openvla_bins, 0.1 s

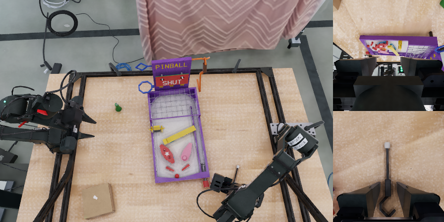R 268 291 947, 16 4 99, 93 33 -17, 29. L -262 64 839, 73 30 62, 0 -90 44, 47. Camera 997, -2 -43 -90

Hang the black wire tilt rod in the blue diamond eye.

128 128 128 128 128 128 68 128 128 128 128 128 128 152
